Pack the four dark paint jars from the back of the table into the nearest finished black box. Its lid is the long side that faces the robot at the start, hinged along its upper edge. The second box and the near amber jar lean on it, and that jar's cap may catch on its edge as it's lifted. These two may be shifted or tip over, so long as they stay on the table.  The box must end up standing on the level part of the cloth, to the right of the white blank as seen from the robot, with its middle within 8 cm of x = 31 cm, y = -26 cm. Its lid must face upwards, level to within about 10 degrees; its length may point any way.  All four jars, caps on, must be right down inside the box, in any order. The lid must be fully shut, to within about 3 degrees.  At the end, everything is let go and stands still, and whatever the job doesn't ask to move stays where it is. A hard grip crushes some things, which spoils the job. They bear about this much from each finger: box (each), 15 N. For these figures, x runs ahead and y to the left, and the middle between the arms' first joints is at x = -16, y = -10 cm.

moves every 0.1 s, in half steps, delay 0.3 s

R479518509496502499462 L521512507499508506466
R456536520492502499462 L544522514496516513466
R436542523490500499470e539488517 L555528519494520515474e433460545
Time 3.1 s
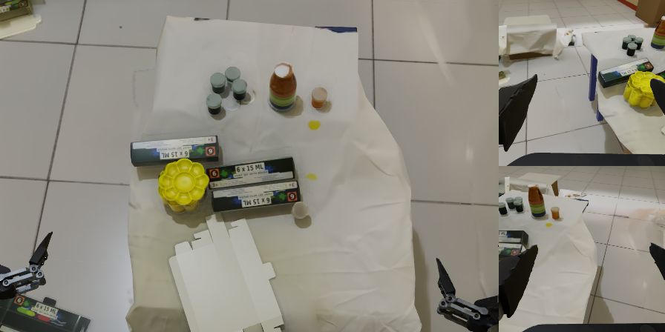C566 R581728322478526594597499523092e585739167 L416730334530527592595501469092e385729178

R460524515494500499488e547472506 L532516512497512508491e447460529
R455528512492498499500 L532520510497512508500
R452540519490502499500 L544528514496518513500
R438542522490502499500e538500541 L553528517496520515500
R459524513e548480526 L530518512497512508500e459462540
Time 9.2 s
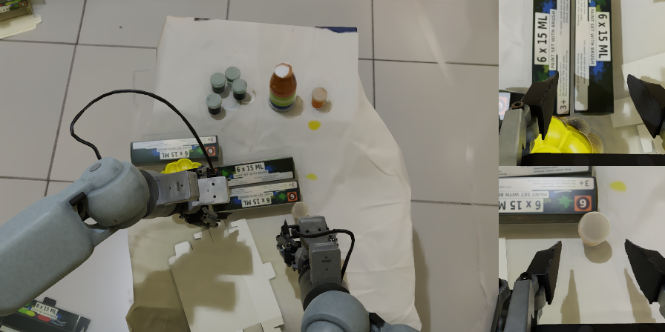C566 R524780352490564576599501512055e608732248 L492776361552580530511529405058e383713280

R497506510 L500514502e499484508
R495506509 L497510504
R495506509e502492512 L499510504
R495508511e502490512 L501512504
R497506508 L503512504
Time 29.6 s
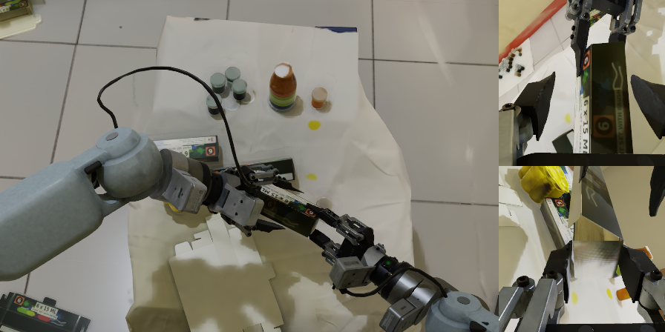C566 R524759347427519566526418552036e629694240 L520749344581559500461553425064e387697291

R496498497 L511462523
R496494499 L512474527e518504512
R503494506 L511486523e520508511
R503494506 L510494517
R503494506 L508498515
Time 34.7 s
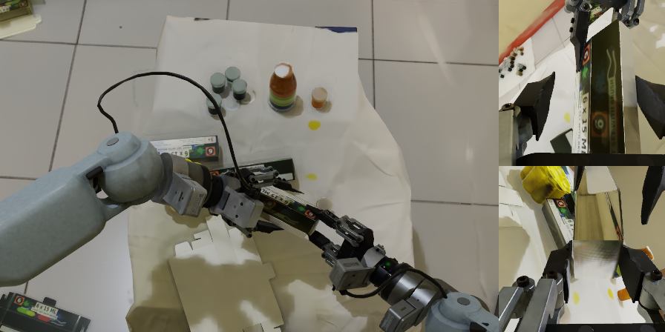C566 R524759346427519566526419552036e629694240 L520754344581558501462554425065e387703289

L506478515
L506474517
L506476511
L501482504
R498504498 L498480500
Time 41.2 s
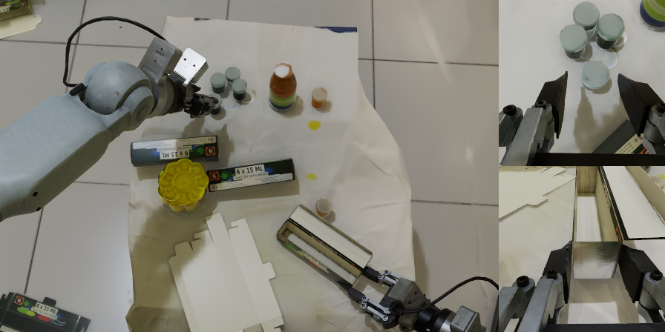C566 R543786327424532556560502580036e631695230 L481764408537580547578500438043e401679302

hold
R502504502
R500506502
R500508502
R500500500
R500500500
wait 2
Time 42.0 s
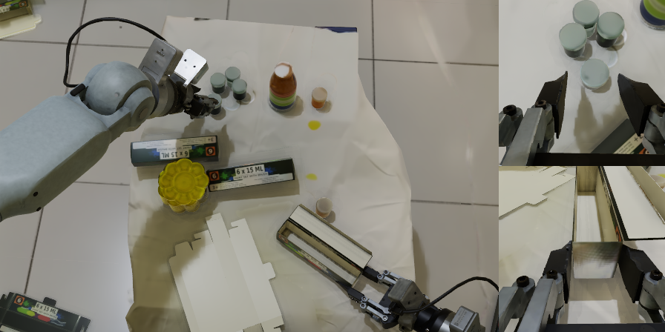C566 R543786328424532556560501580036e630696230 L482764407537580547578500438043e401679302

hold
L507508505
L513514510
L513516510
L506514511e526476511
L501508506e521466509
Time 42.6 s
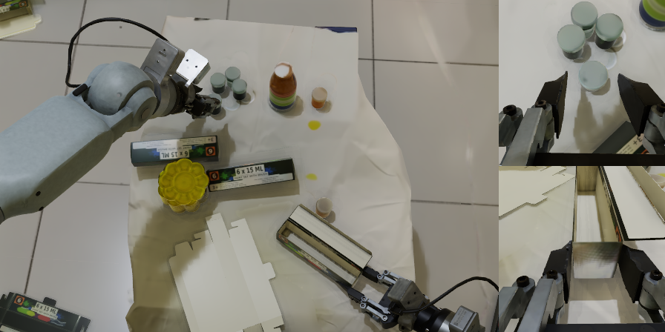C566 R543786328424532556560501580036e630696230 L484765408537580546578500438043e403679303

L493506505
L493508505
L496514503
L498516500e515484506
L498512500e517478506
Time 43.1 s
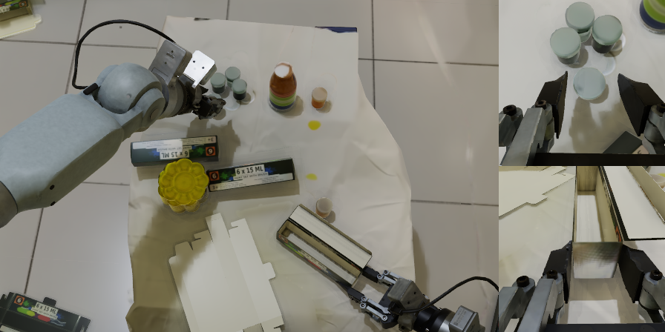C566 R543786328424532556560501580036e630696230 L485768409537580547578500438043e407676305

L494502503
L495498505
L496498503
L498498502
hold
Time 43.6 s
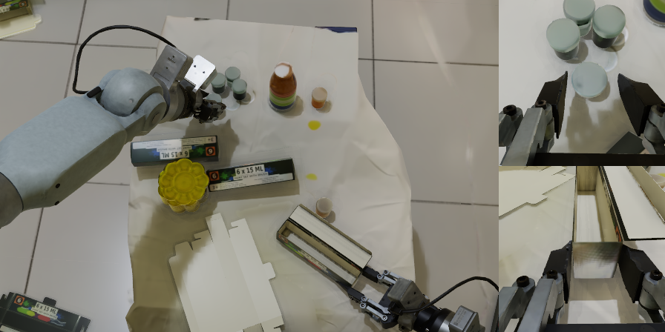C566 R543786328424532556560501580036e630696230 L485771409537581547578500438043e409674305

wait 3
L498500500500500500473
L500500500500500500473
L500500500500500500480
L498500500500500500487
L498500500500500500487
L500500500500500500487
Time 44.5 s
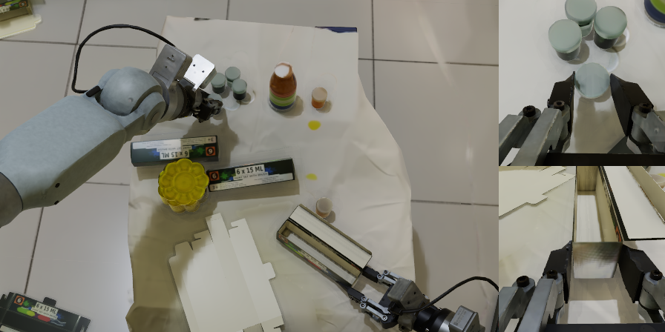C566 R543786328424532556560501580036e630696230 L485770409537581547578500438029e408673305

L500472500
L500446500
L515440480
L530456456
L534476449e495458491
L535492445e499460494
L532502439
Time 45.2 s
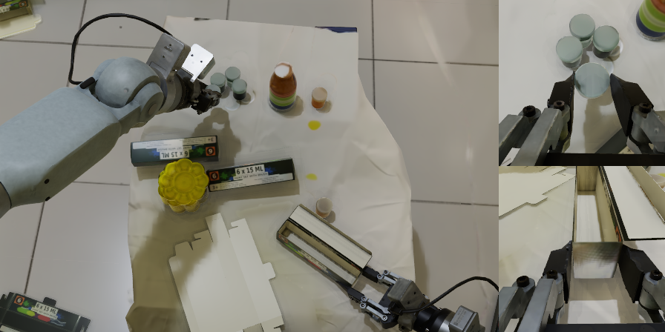C566 R543786328424532556560501580036e630696230 L486760406536580548579501439029e406668304

L541512426496500501490
L543508428
L545502431
L543504430
L543506430e504484497
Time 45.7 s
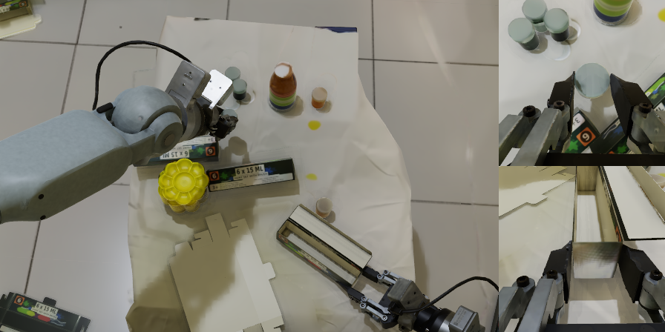C566 R543786328424532556560501580036e630696230 L494760392535581547580500439029e404663302

L543504430500500498490e506484499
L539506430
L541510426
L543506428
L545506427498502498490
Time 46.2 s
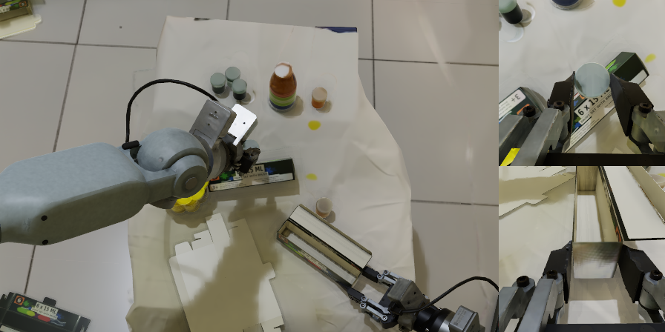C566 R543786328424532556560501580036e630696230 L504761376536580548580500440029e405661302

L541512430
L541518430
L538520434e512530511
L526512454e505528507
L520514465
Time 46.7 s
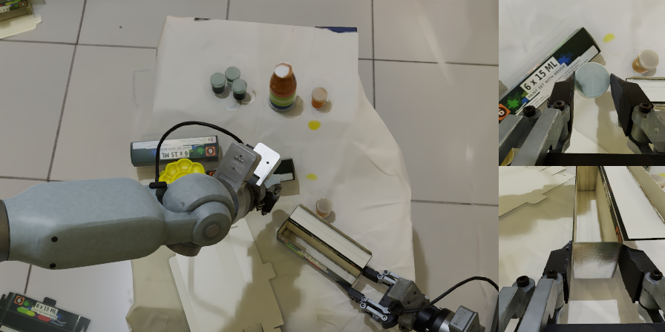C566 R543786328424532556560501580036e630696230 L513763360536580548580499441029e407662303

L518512471
L520516467
L517512474
L513510478
L511508480
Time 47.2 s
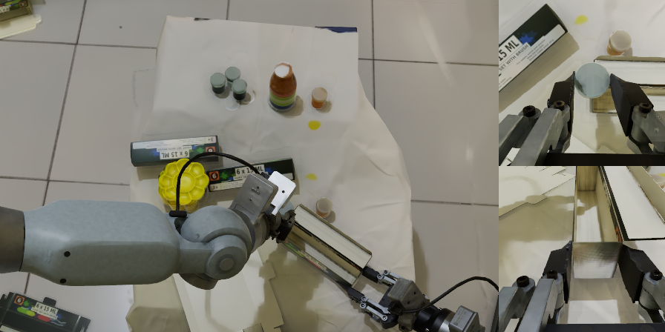C566 R543786328424532556560501580036e630696230 L518767351536580547580499440029e410666305

L510508483
L510508483
L510508483
L508508485e503516504
L505504489e498514502
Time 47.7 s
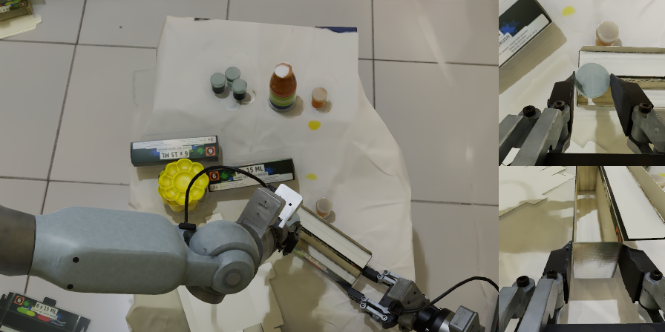C566 R543786328424532556560501580036e630696230 L520769348536580547580499440029e412667306

L503502494
hold
hold
hold
L502508500
